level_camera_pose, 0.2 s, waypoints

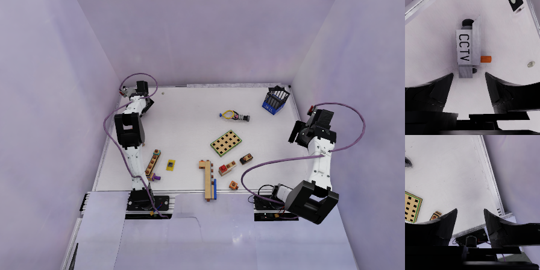R 445 786 421, 23 83 51, 91 0 -42, 70. L -387 913 724, -49 77 42, 55 -10 83, 80. Camera 953, -2 86 51, 100 2 0
R611697355523583551591500458070 L403728431451577542555490583080

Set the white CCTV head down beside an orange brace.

L401731432451576541556491583081
